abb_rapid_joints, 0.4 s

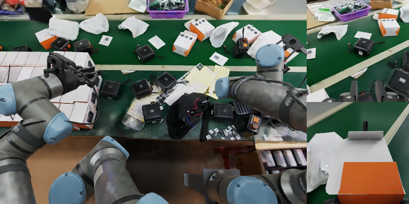R joints -85 -103 -128 -8 48 49, 554 -551 156, 43 -66 -62, -84 -54 0, 61. L joints -40 -58 -146 -51 38 72, 437 262 233, 71 -41 -58, -50 -87 0, 30. Camera 76 8 752, 40 2 -92, 2 -100 -2
T_ROB_R: MoveAbsJ [-85.5,-103.3,-127.8,-8.0,48.0,49.0], vmax, fine, tool0;
T_ROB_R: g_MoveTo 61.1;
T_ROB_L: MoveAbsJ [-40.2,-57.9,-146.5,-50.9,38.0,71.9], vmax, fine, tool0;
T_ROB_L: g_MoveTo 29.8;

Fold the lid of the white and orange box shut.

T_ROB_R: MoveAbsJ [-95.9,-112.2,-121.4,-12.5,38.1,61.6], vmax, fine, tool0;
T_ROB_R: g_MoveTo 20.2;
T_ROB_L: g_MoveTo 30.1;
